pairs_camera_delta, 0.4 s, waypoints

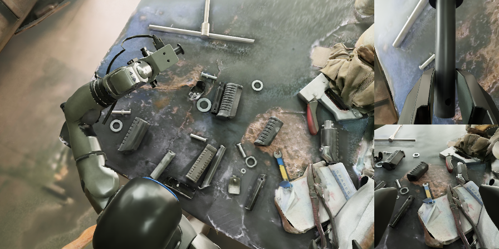R 301 245 590, 3 -86 50, 100 5 3, 82. L -82 -178 822, 25 -40 88, 50 84 24, 20. Camera 857, 0 -23 -97

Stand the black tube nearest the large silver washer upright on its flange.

R: position x=+0 y=+0 z=+0 | L: position x=+11 y=+17 z=-21 rotation rx=+12.1 ry=-9.0 rz=+35.6 grip=-20
